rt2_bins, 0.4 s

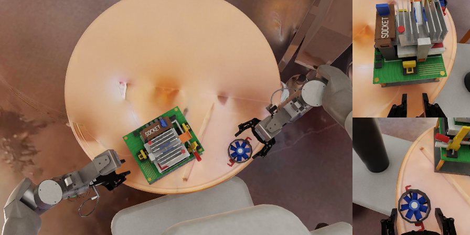R 262 -224 49, -22 68 -70, 94 33 2, 69. L 298 123 77, 11 -70 -71, -99 -15 0, 26. Camera 113 32 1304, 22 -7 -97, -30 -95 0

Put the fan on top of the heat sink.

0 124 133 126 129 124 123 1 128 128 128 128 128 128 161
